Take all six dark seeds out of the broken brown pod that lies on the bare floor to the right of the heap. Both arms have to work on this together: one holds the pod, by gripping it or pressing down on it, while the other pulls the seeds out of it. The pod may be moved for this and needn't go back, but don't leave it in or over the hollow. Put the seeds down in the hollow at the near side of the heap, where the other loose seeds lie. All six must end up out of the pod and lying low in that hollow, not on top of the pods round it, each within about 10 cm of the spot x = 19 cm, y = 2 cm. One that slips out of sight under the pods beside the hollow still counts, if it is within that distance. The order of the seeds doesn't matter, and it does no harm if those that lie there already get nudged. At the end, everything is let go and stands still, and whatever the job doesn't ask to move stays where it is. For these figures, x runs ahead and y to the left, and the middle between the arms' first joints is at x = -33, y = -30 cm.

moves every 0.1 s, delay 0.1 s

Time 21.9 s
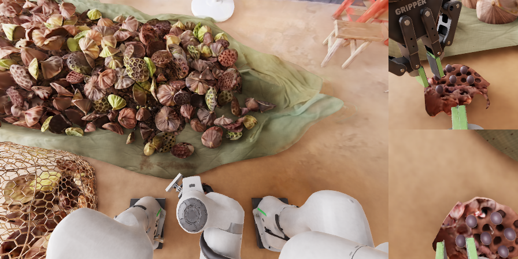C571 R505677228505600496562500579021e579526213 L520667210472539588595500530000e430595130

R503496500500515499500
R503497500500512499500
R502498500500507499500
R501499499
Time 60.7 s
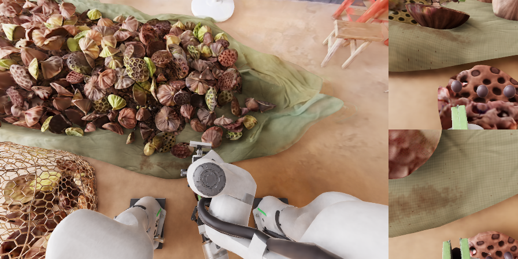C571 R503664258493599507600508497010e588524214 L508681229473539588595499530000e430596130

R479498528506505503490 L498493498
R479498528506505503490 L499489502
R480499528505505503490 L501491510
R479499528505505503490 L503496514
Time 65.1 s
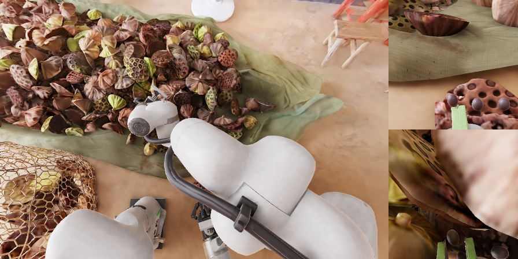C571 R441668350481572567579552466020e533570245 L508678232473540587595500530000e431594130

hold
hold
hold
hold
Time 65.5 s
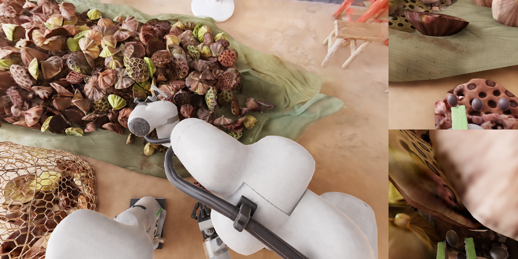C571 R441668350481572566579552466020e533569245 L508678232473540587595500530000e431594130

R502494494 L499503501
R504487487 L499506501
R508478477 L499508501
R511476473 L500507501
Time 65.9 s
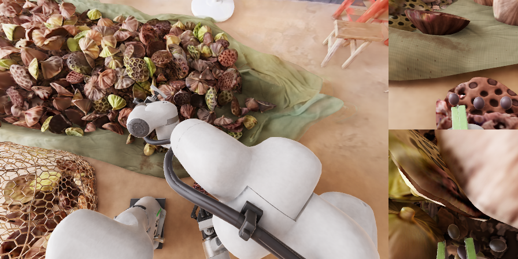C571 R441665347481572566579552466020e534566243 L508679232473540587595500530000e431595130

R512478474 L500506501
R514484473498498498500 L501507501
R517489470496497497500 L501509500
R513494480497498498500 L501507500
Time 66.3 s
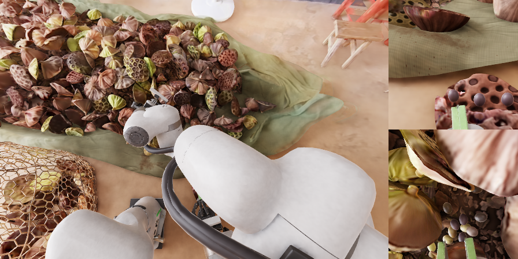C571 R445657336481574565580550467020e539555236 L508681232473540587595500530000e432596130

R513499480497497498500 L501508500
R514503476495495497500 L500511500
R520503467493494496500 L500511500
R521499468494494496500 L500511499
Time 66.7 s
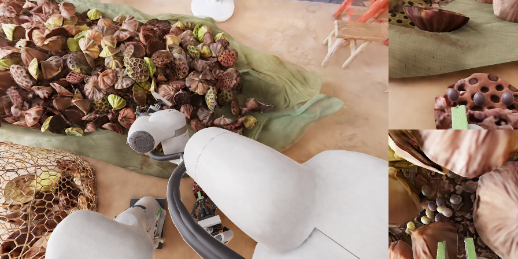C571 R451656326480578559584545469020e544548234 L508681233473539588595500530000e432596130

R520504469494494496500 L500511499
R519505468494494496500 L500511498
R520502469494494497500 L500511499
R520502469494494497500 L500511499
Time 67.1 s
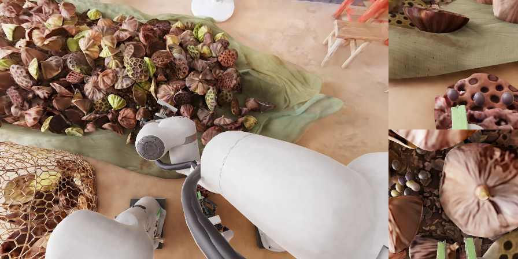C571 R458657314480584551589537473020e552541232 L508681233473539588595500530000e432597130

R520504468493494496500 L500511499
R519503469493494496500 L500511499
R520502469494495496500 L500511498
R521502468494495496500 L500511498
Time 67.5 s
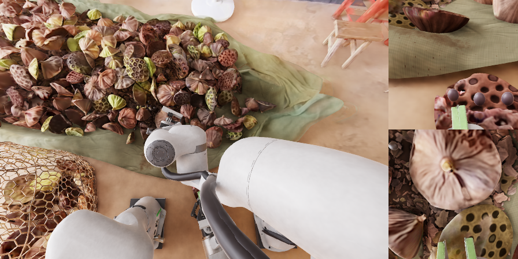C571 R466659302481589542593530478020e560536230 L508681233473539588595500530000e432597130

R520503468494494496500 L500511498
R519502469494494496500 L500511498
R520502469494494496500 L500511498
R520502468494494496500 L500511498
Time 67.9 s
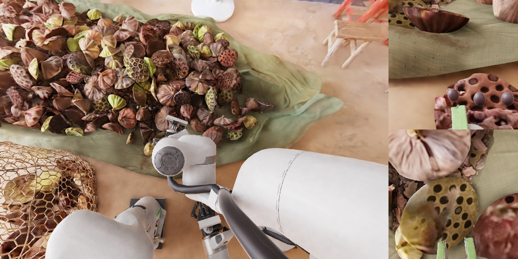C571 R473660289483593533596523483020e567532227 L508681233473539588595500530000e432597130

R520503468494495496500 L500511498
R520503469494495496500 L500511498
R520502469494494496500 L500511498
R520502469494494497500 L500511498
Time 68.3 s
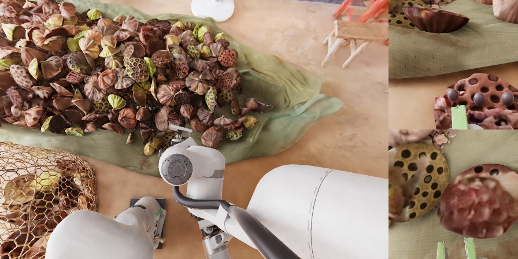C571 R481662276486596523598517490020e573529223 L508681233473539588595500530000e432597130

R520502469494494497500 L500511498
R520503469494494496500 L500511498
R520502469494494496500 L500511498
R519502469494495496500 L500511498
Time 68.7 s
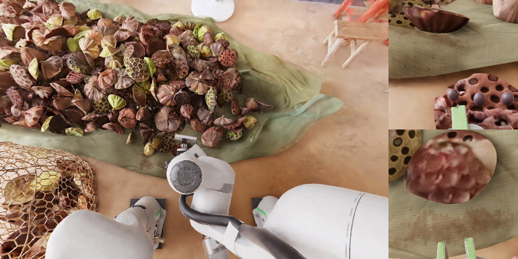C571 R488663264490598514599511497020e578526218 L508681233473539588595500530000e432597130

R520505469494495496500 L500511498
R520507470494494496500 L500511498
R519511471494494496500 L500511498
R518512474494494496500 L500511498
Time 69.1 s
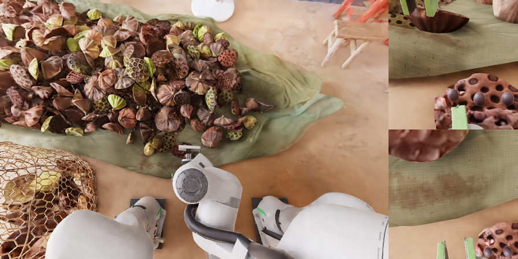C571 R496666252495600505600505505020e582525215 L508681233473539588595500530000e432597130

R511508484496496498500 L500511498
R508508488497497499500 L500511498
R508510489498497498500 L500511498
R509512486497497498500 L500511498
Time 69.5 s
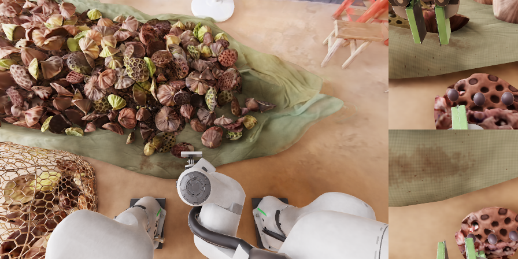C571 R501669245498600499599502510020e582525214 L508681233473539588595500530000e432597130

R506509489498498499500 L500511498
R504505494 L500511498
R504505495499499499500 L500511498
R503505495 L500511498
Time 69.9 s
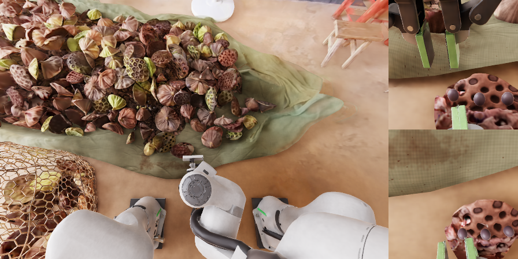C571 R503673242500600496599501513020e581525214 L508681233473539588595500530000e432597130

R504506494498498499500 L500511498
R503505495 L500511498
R504505495499499499500 L500511498
R504505495499499499500 L500511498
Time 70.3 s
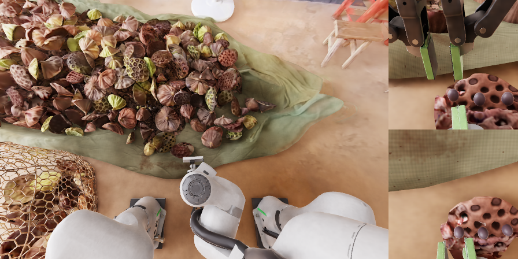C571 R504675240501600494599500515020e580526215 L508681233473539588595500530000e432597130

R502503496 L500511498
R501501498 L500511498
L500511498
L500511498
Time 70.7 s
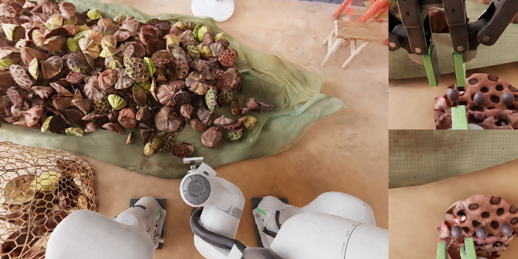C571 R505676239502600493599499515020e578526215 L508681233473539588595500530000e432597130

L500511498
L500511498
L500511498
L500511498
L500511498
L500511498
L500511498
L500511498
L500511498
R500507502500502500500 L500511498
R501513504500503500500 L500511498
R501517504500503500500 L500511498
R499515504 L500511498
R498512502 L500511498
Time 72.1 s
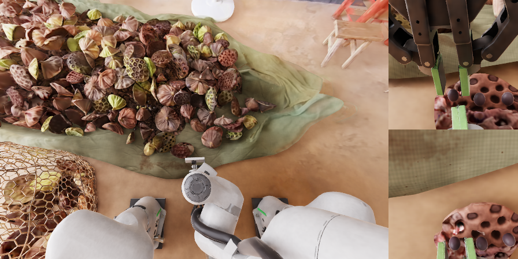C571 R505680240502600493599499512020e575527217 L508681233473539588595500530000e432597130

R499511501 L500511498
R499507501500500500480 L500511498
R499503501500500500480 L500511498
R499501500500500500482 L500511498
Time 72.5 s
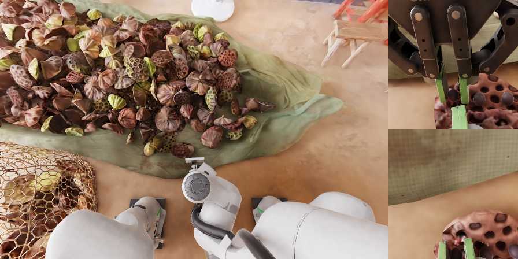C571 R505684240502600493599499512014e571528218 L508681233473539588595500530000e432597130

R500502500500500500490 L500511498
R500502500500500500490 L500511498
R500502500500500500490 L500511498
R500498500 L500511498
R500495500 L500511498
R500489500 L500511498
R500483500 L500511498
R499479500 L500511498
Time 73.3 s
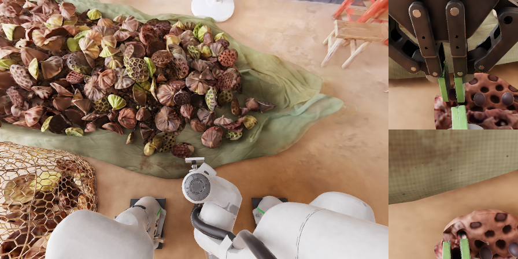C571 R505682240502600493599499512010e573528218 L508681233473539588596500530000e432597130

R498479501 L499512498
R501490500 L501511496
R502498501 L501511496
L501511496
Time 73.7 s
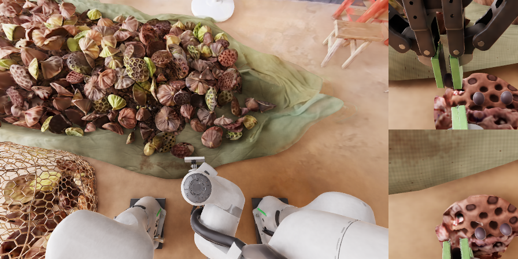C571 R505677240502600493599499512010e578526215 L507681233472538588595500530000e432597130

L501511496
L501511496
L501511496
L501511496
L502511496
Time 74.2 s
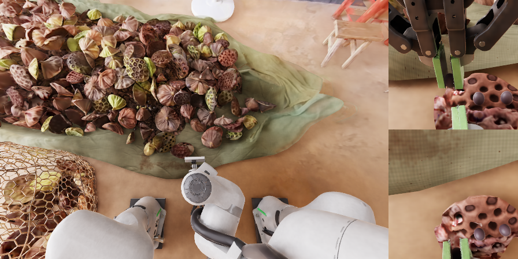C571 R505677240502600493599499512010e579526215 L508681233472538588595500530000e432597130

L502511496
L501511496
L501511496
L501511496
L501511496
R496493506501502501490 L501511496
R492486511502503502490 L501511496
R484476523505505504490 L501511496
R479472531507508505490 L501511496
R478478533507507505490 L501511496
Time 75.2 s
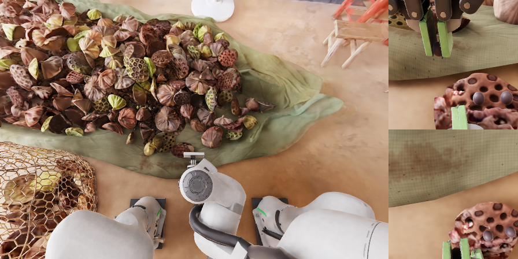C571 R500669247497600498600503505010e582525215 L508681233472538588595500530000e432597130

R481486529505506504490 L501511496
R481494527504506504490 L501511496
R480496529505505504490 L501511496
R480499530505505503490 L501511496
